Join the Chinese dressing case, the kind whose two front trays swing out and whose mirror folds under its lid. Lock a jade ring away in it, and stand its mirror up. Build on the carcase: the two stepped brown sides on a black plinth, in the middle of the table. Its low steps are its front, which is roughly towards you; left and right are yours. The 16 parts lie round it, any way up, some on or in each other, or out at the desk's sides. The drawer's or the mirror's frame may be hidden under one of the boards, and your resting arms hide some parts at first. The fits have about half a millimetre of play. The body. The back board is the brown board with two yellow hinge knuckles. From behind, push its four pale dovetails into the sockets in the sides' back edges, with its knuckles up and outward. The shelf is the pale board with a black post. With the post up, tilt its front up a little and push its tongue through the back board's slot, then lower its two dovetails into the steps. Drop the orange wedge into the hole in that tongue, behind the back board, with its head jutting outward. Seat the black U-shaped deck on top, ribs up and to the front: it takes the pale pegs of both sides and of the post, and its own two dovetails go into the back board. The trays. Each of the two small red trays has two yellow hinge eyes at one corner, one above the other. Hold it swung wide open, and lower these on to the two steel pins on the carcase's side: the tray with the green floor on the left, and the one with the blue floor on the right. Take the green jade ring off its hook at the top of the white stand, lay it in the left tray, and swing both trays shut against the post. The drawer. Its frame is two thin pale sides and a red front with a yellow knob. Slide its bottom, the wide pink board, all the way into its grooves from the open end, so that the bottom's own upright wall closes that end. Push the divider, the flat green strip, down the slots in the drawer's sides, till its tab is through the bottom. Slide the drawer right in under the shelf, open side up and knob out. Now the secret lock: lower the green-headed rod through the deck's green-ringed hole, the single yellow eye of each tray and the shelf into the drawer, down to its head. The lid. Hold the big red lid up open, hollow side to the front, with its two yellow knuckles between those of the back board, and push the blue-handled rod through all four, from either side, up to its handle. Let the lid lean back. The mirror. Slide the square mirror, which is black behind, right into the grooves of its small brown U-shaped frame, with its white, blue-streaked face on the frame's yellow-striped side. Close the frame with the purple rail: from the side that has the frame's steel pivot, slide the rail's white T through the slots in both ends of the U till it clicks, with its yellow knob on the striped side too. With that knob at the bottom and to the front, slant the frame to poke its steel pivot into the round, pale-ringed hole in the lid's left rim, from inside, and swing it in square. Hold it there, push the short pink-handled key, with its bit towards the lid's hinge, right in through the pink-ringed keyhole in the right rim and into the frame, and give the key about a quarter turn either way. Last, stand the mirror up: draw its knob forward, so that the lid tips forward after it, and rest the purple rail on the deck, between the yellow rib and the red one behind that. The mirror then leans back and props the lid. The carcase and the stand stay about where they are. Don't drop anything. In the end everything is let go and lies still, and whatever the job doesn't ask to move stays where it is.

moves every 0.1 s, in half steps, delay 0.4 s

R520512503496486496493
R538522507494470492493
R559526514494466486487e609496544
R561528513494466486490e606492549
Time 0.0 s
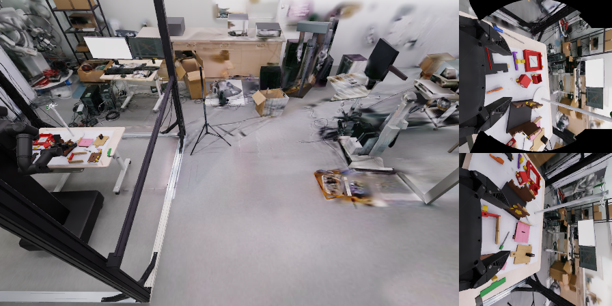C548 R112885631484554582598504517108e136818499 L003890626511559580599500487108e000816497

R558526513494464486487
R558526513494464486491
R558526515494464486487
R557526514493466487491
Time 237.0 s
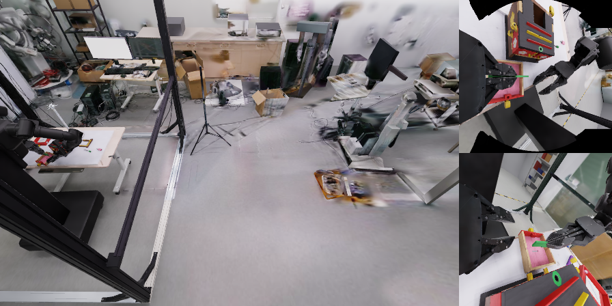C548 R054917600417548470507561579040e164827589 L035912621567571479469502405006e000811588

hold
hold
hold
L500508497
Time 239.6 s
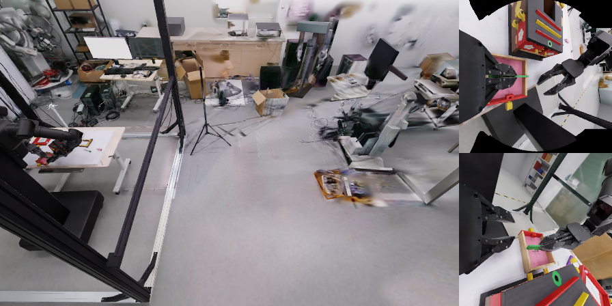C548 R054917600417548470507561579040e164827589 L035919619568570479470500405006e000816589

L501516499500502497496
L500510500
L499510499
L499510499
L499510499
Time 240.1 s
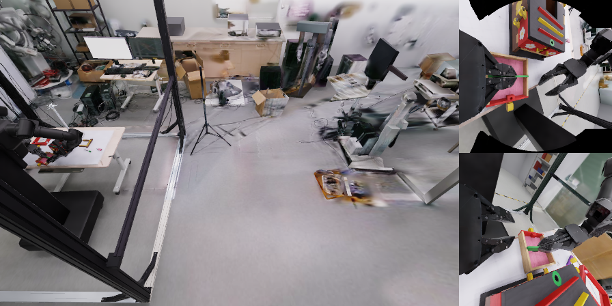C548 R054917600417548470507561579040e164827589 L035922619569569479470501405006e000817590

L500510500
L500510500
L499508499
L496506499
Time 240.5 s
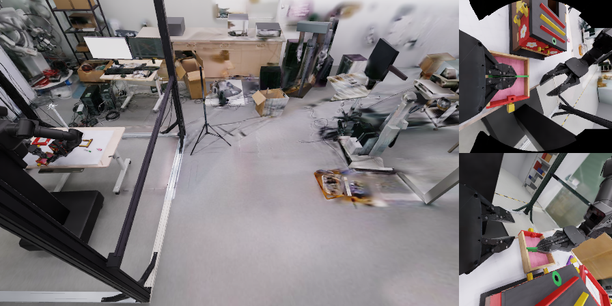C548 R054917600417548470507561579040e164827589 L035923619569569478469501405006e000819590

L496506499
L496506499
L496506499
L496506499
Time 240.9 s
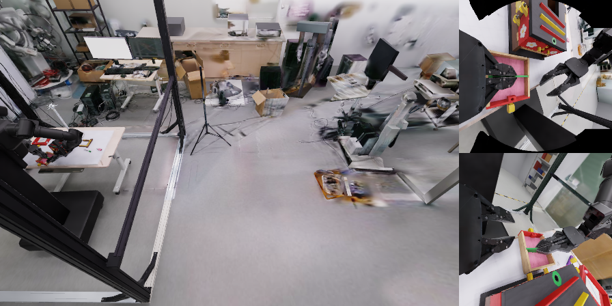C548 R054917600417548470507561579040e164827589 L035924620570568478469501405006e000819590

L496506499
L496506499
L496506499
L496506499
L496506499
L496506499
L496504499500498503518
L499504499500498503518
L499502499499500501514
L497500500500500500506
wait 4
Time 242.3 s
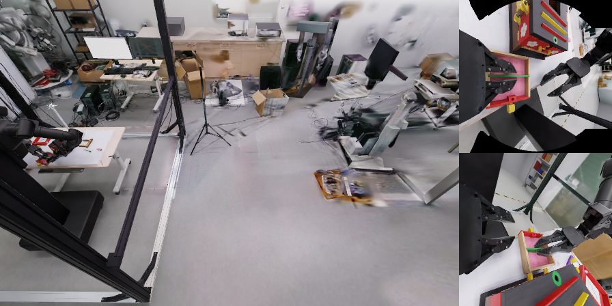C548 R054917600417548470507561579040e164826589 L035924619569569478469501405021e000819590

R527488501 L477478506
R555476501 L458458511
R561478504 L456456519
R557476505 L479470510499490504500
R561470504 L492482497496480507500
R557476505 L494486492497482506500
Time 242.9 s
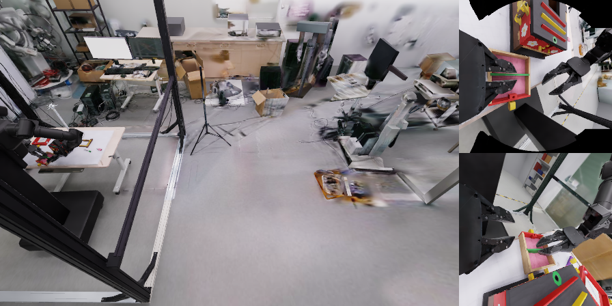C548 R059915600417548470507562578040e167824588 L031921619569569478469500405022e000817589

R558476504 L497490486497480506500
R562472503 L500494483496476507500
R558476504 L503494480494480506500
R555476504 L503494480493478507500
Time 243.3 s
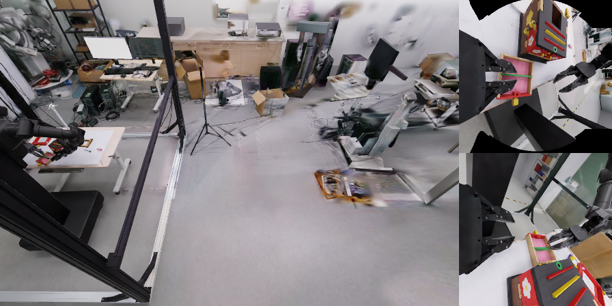C548 R071910600418548470507562578040e175817585 L027917620568572484479498402022e000811585

R561472504 L501496482494474509500
R558476504 L503496480496480507500
R530488504e513484482 L503494477494476509500
R506496503 L501494479493468510500
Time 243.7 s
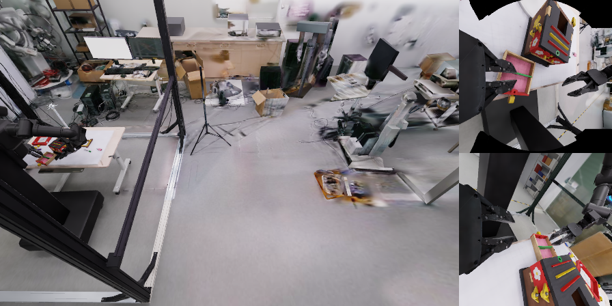C548 R082905600417547470507562578040e181810581 L027916618566575494497494400022e000807581

L503492472493466510505
L504492473493466510505
L504494473492468511505
L503496475493468513500
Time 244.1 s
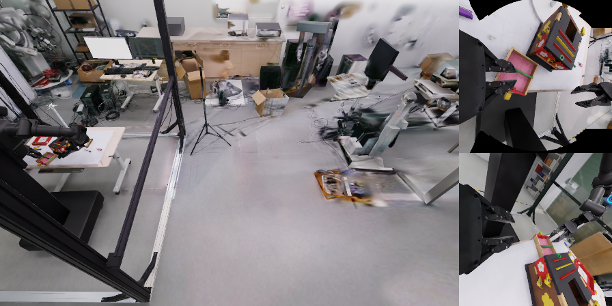C548 R089902601417548471508561579040e184805579 L027916614561579504518491402022e000805577

L503496475494466511500e501512482
L504498473493466510500e503516483
L503502472490466510500
L504504476493468510500
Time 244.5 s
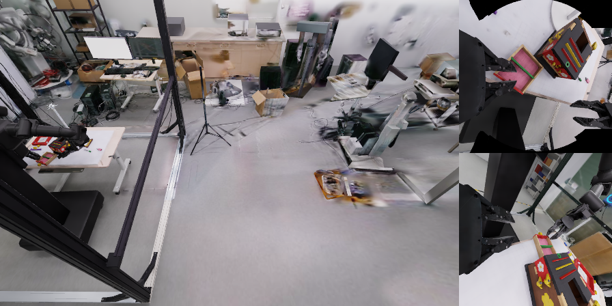C548 R089902601417548470507561579040e184806578 L027915610551585515543490410027e000804574

L506506477493468510500
L507508476493468510500
L507508479493466510500
L507508476493466510500
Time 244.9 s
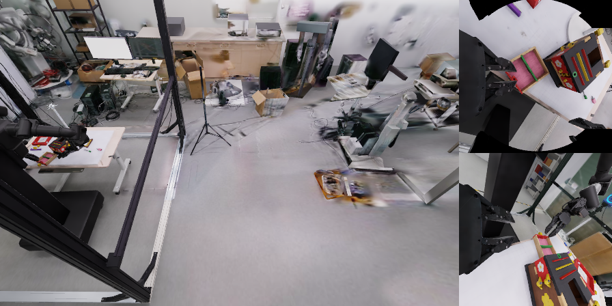C548 R089902601417548470507561579040e184806578 L026916606538590523565491425027e000808572

L506508477494470509505
L506508480494474506505
L501508484494478506500
L503508486494480506500
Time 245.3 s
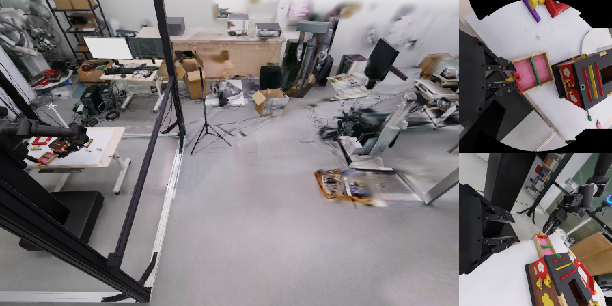C548 R089902601417548470507561579040e184806578 L026917602523594526583495444027e000813571

L503508486496478507500
L503508486496478507500e518530482
L506504489497488503500e511520483
L504502496
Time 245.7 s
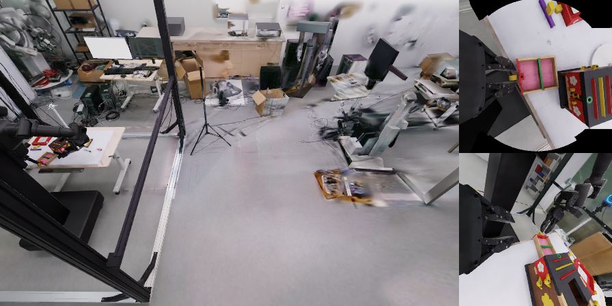C548 R089902601417548470507561579040e184806578 L025919598514596526591498460031e000818569

hold
hold
hold
hold
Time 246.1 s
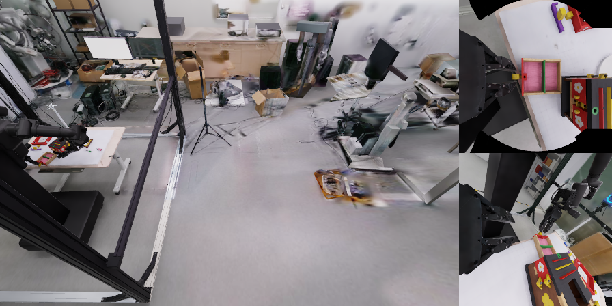C548 R089902601417548470507561579040e184806578 L026920596508596525595500469031e000821567

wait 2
L504512504
L504524507
L503524508
L501520507
L503514506
L501512504
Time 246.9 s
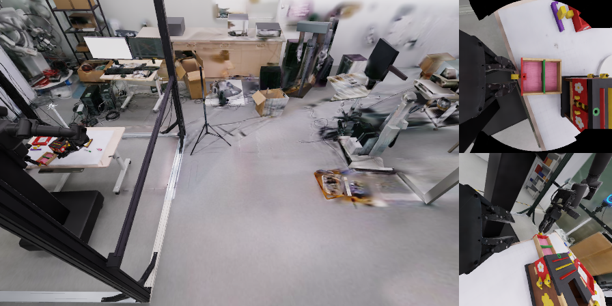C548 R089902601417548470507561579040e184806578 L026922597509596526595500469031e000822567

L501514504
L501514504
L501514504
L501510501
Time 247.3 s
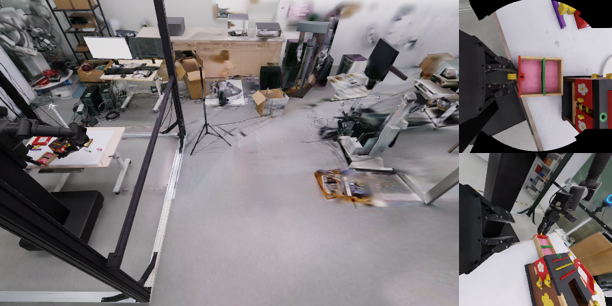C548 R089902601417548470507561579040e184806578 L027926598508596526595500469031e000824567

L500504500500498500469
L500500500499498499469
L500500500497500500477
L499500499499500501485
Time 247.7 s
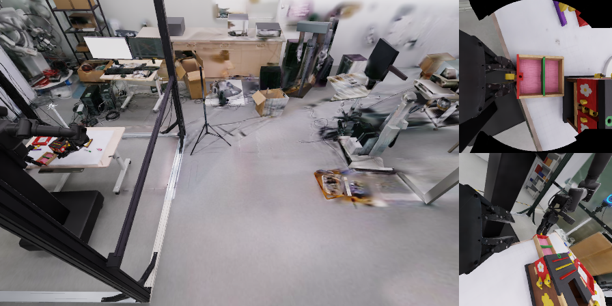C548 R089902601417548470507561579040e184806578 L027928599508596526595500469031e000825568

L499500499500500500485
L499500499500500500485
hold
hold
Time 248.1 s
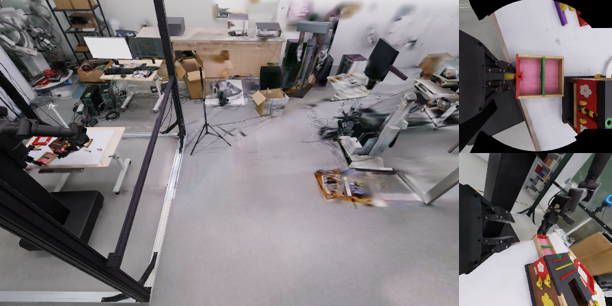C548 R089902601417548470507561579040e184806578 L027928599508596525595500470016e000825568

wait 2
R496520501511500494500 L500476497
R492542503524502490500 L504450496
R487544499525502491500 L531460483
R491540492520502491500 L551484474
R491530494514502494500 L555496464500498497490
R493524496510502496500 L547498476
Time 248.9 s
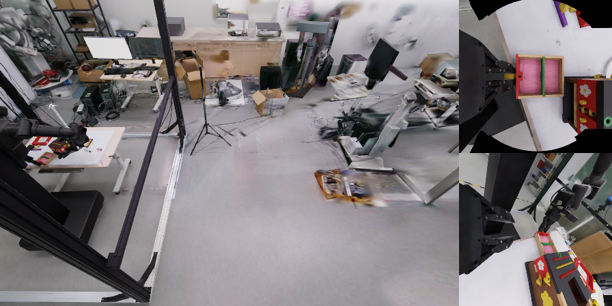C548 R088906603419554476510553584040e184806578 L027924598508597524595500470016e000826568

R496520496510502496500 L540500489
R499518496508500497500 L535500496
R497514494506500497500 L528500497
R499512499 L523500497
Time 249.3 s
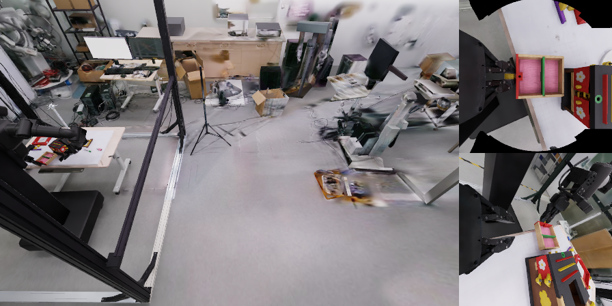C548 R087913602422560484514542590040e183808577 L036922593508596525596500471016e000829567

R500510497503500497500 L520500497e516516490
R499510499504500499500 L518500496e516514490
R500510497504500499500 L518500499
R500510497504502499500 L517500500
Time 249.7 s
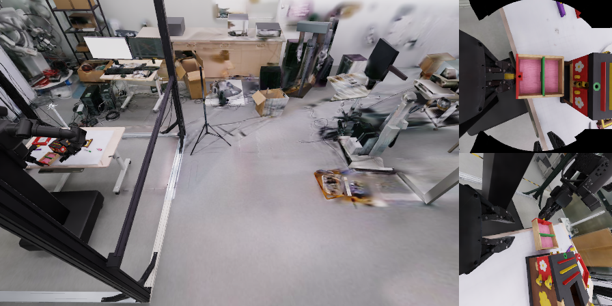C548 R086916602423563488515536592040e183810576 L042922593508596526596500471016e000833566

R500508497 L514500500
R501506496 L508500500
R501504499
hold
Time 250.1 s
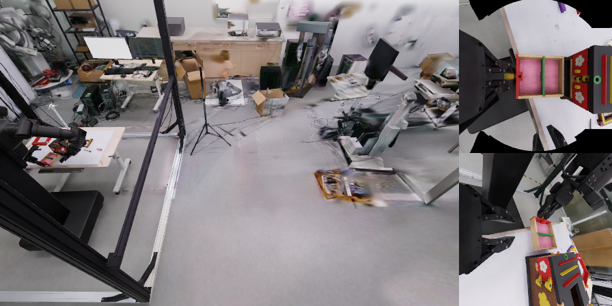C548 R086917603424564490516533593040e182810576 L044922592508596525596500471016e000835566

hold
hold
hold
hold
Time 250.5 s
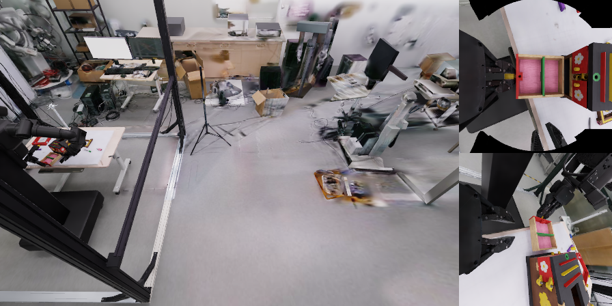C548 R086918602424564490516533593040e182811576 L045922592508596526596500471016e000836566

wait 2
L501502507
L503504511
L506502514
L506502517
L506502517
L504504518
L504502513
L501500507
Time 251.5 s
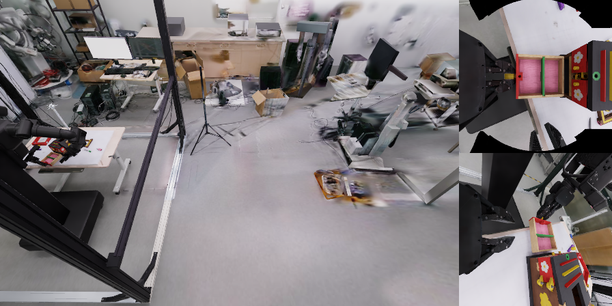C548 R086918602424564490516533593040e182811576 L046923594508596525596500471016e000836567

L501498504
L501498504
hold
hold
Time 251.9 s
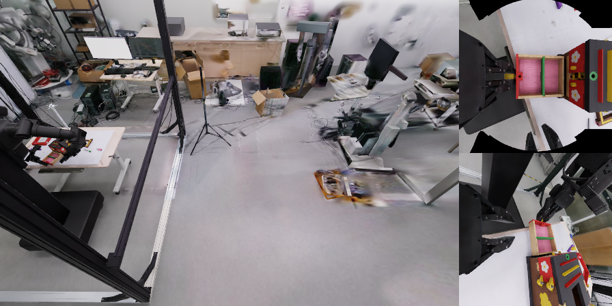C548 R086918602424564490516533593040e182811576 L046923595508596525596500471016e000837568

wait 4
L501500504
L501500507
L504500510
L504502510
L503502511
L501500510
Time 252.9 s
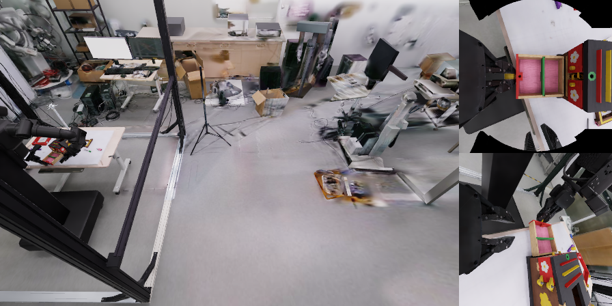C548 R086918602424564490516533593040e182811576 L047923597508596525596500471016e000837568

L501500507
hold
hold
hold
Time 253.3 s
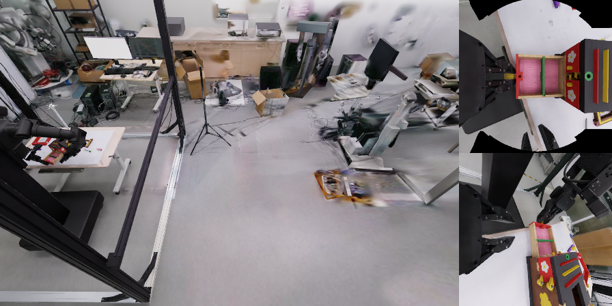C548 R086918602424564490516533593040e182811576 L047924598508596525596500471016e000837569

hold
L503500508
L506500517
L506500520
L504500518
L503500514
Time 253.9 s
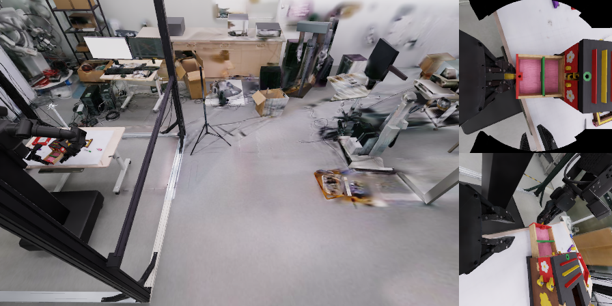C548 R086918602424564490516533593040e182811576 L048924599508596525596500471016e000837570

L504500516
L506500514
L504500516
L500500508
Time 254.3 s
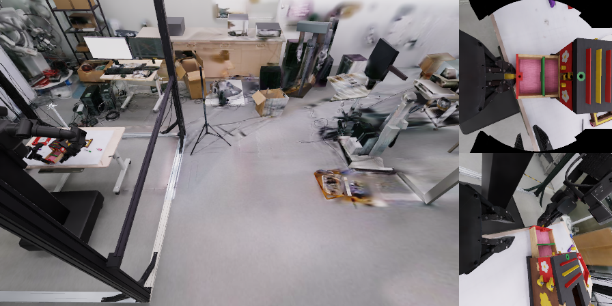C548 R086918602424564490516533593040e182811576 L049924603508596525596500471016e000838572

hold
hold
hold
L503500511499500501508
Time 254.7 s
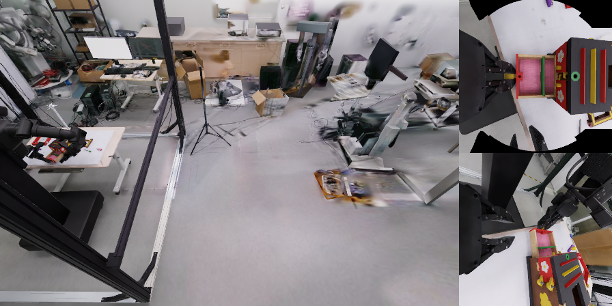C548 R086918602424564490516533593040e182811576 L049924605508596526596500471016e000838573

L507500524
L506500520
L504500516
L504500516
L506500520
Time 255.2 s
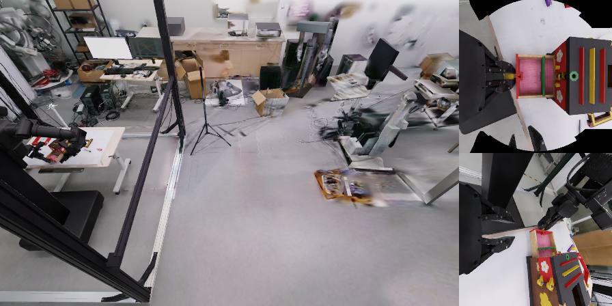C548 R086918602424564490516533593040e182811576 L050924607508597525596500471016e000838574

L503500514
L503500511
L503500511
L504500516
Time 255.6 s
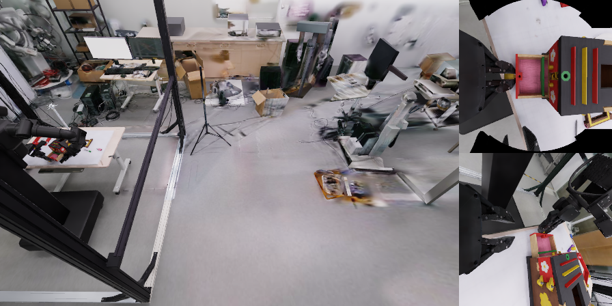C548 R086918602424564490516533593040e182811576 L051924610508597525596500471016e000839576

L504500516
L503500511
L501500507
hold
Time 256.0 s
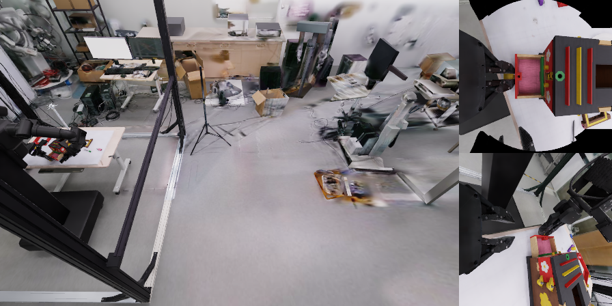C548 R086918602424564490516533593040e182811576 L052924612508597525596500471016e000839578

hold
hold
L504500516
L509498528
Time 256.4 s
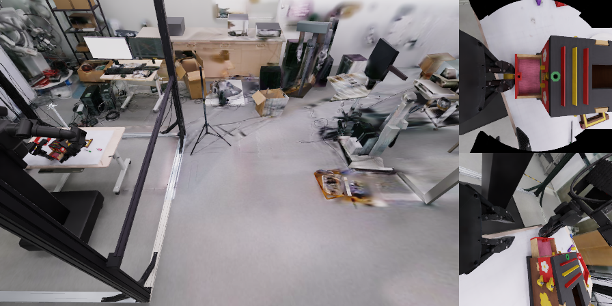C548 R086918602424564490516533593040e182811576 L052924614508597525596500471016e000839579

L510498538
L511498540
L506498523
L506498520499500501500
L506500520
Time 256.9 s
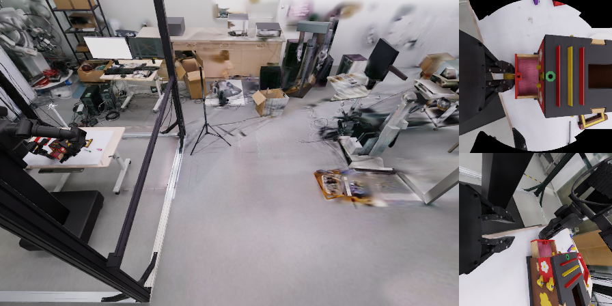C548 R086918602424564490516533593040e182811576 L053924618508597525596500471016e000839581

L507500524
L503500511
L501500510
L503500511
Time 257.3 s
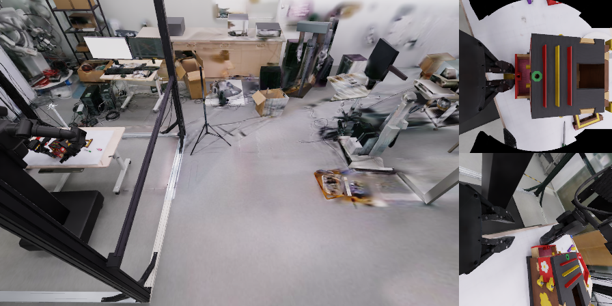C548 R086918602424564490516533593040e182811576 L055923623507597524596500471016e000839584

L504500516
L503500514
L503500514
L501500507
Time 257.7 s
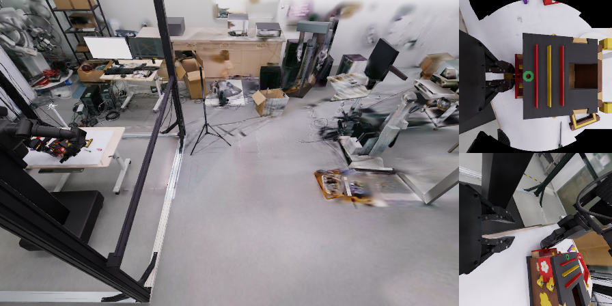C548 R086918602424564490516533593040e182811576 L056923626507597524596500471016e000839586

hold
hold
hold
L500502503
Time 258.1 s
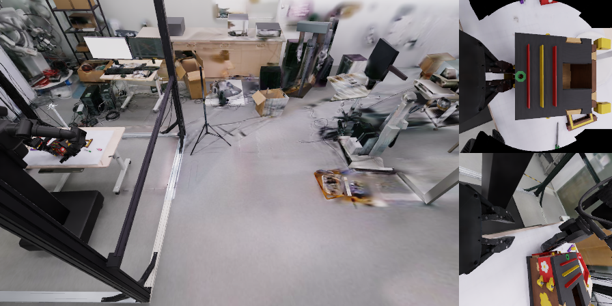C548 R086918602424564490516533593040e182811576 L056923628507597524596500471016e000839588

L501502507
L503500511
L504500513
L503500511
L503500511
L501500507
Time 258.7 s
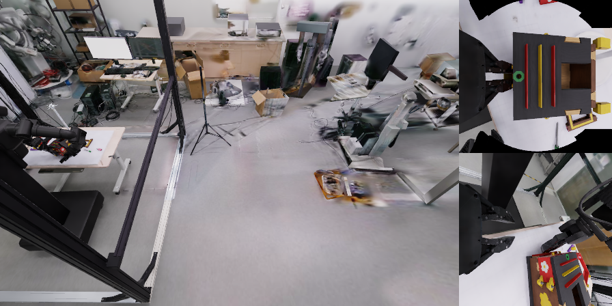C548 R086918602424564490516533593040e182811576 L057923629507597524596500470016e000839588

hold
hold
hold
L500500500500500500518
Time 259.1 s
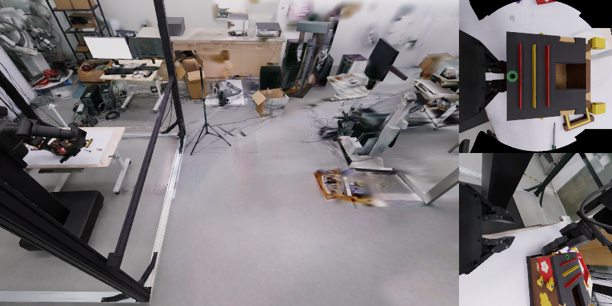C548 R086918602424564490516533593040e182811576 L057923631507597524596500471016e000839589

L500500500500500500518
L500500500500500500514
L500500500500500500506
hold
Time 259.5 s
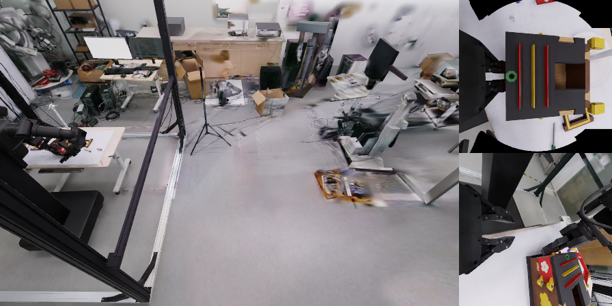C548 R086918602424564490516533593040e182811576 L057923631507597524596500471019e000839589

hold
hold
hold
hold
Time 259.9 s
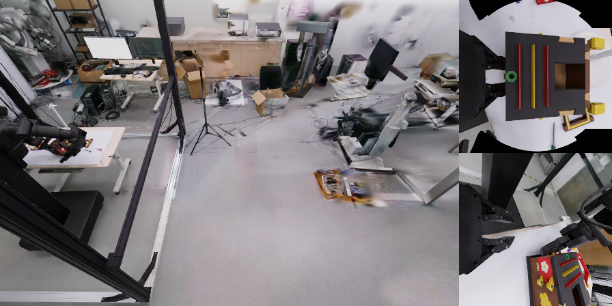C548 R086918602424564490516533593040e182810576 L057923631507597524596500471033e000839589

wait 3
R523500520506502497500 L494486477
R545500539510504493500 L487474456
R555502549511506491500 L483472446
R552500555511506494500 L469474458
R557500554511508494500 L455472469
R555500552511506494500 L449476478
R552500549513506493495 L442476485500498500500
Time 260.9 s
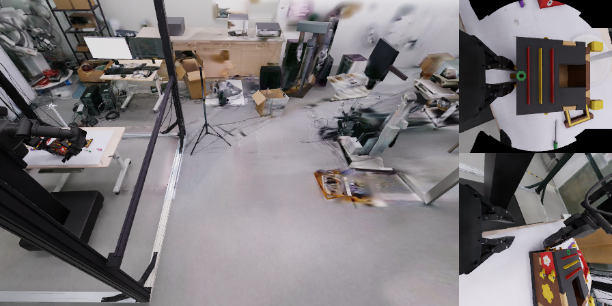C548 R092918607426567495519528594040e183808575 L056919625507597525596501471033e000838586

R552500552513506493495 L433476487
R554500551510506493500 L429476492500496500500
R555500552510506493500 L432476492
R555498552511506494500 L429474492
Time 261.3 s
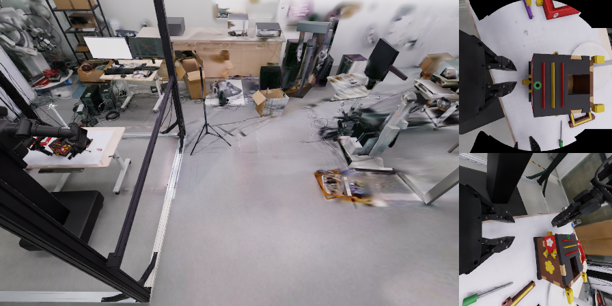C548 R102918617428569503524520595040e185805575 L046914620507597524596500471033e000834582

R555498552511506494500 L431474493
R555500552511506494500 L431476493501498501500
R554502551511506494500 L429476492
R551502545510506493500 L434478490
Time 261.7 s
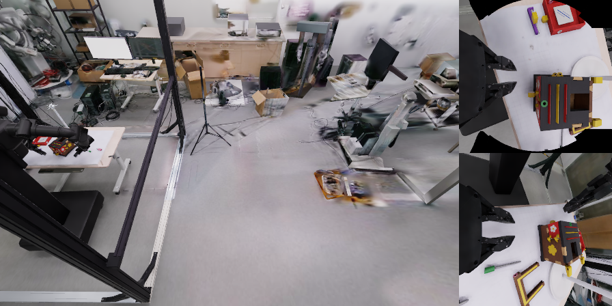C548 R113919626431572511529512595036e186804575 L032909619507597525596500472033e000825578

R531500531507504496500 L458484494
R524502527504502499494 L466488494500498500500
R527506524504502499494 L469488494
R526506523504502499495e496514496 L463490494
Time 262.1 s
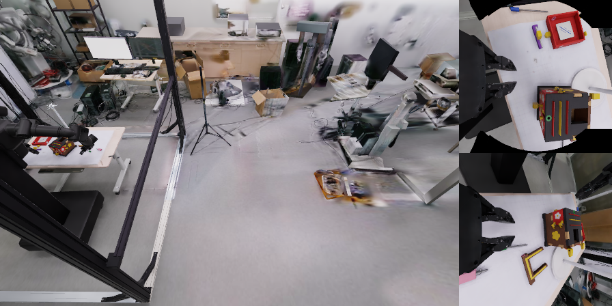C548 R124919636435574520533504594036e186804575 L018903618507597525596501473033e000814573

R518506518e496512496 L475490494
R514506514 L477492494
R513504510501502499500 L482494496
R511502511 L483496497
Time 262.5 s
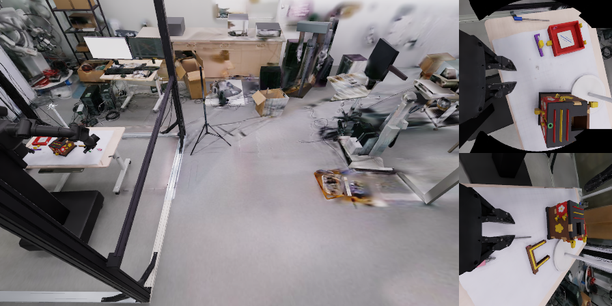C548 R129920640436574522534501594031e185805576 L013901618507596525597500474033e000808571

R511502511 L486496497
R511502511 L484494496
R511502511 L484494496500498500500
R506500508 L490498496
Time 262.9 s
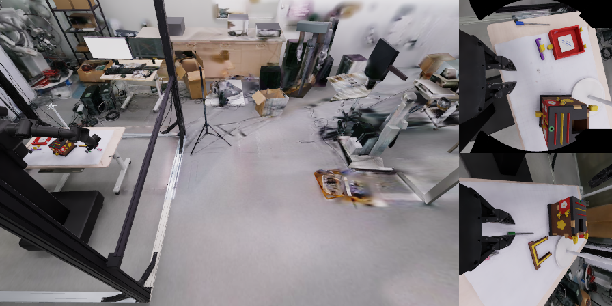C548 R131922642437574523535500594031e184806575 L009900617507596525597500474033e000804570

R501498507 L497500497
R499496507
R500496506
R500496506
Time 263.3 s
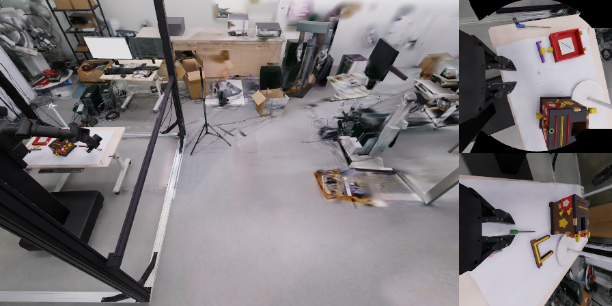C548 R133923642437574523535501594031e184807576 L007899617507596526597500475033e000801569

R499498504
R499498504
R500496506
R501496504
R501498504
R500498503
R500498503
R499496504
R500496503
R494504506
R487510507
R486512509
R490510507
R494508506501500499500
R494508506
